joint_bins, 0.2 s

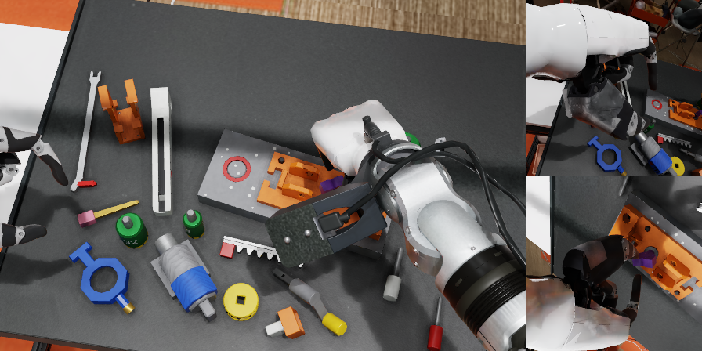R joints -68 -40 70 25 -21 8 27, 399 -70 85, -2 -1 -100, 86 51 -2, 26, tips 11 84 182, 0 125 182, -11 82 116, -28 85 117, -46 87 119. L joints -11 50 28 8 -9 -20 -68, 279 189 216, -2 -76 -65, -95 22 -23, 40, tips 6 -73 186, -4 -131 182, -16 -84 118, -33 -83 117, -51 -87 118. Camera 93 -33 765, 40 6 -91, 14 -99 0

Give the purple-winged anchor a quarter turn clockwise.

130 133 130 137 127 124 122 92 128 128 128 128 128 128 128 128 128 128 128 128 128 128 128 128 128 128 128 128 128 128 101 128 128 128 128 128 128 128 128 128 128 128 128 128 128 128
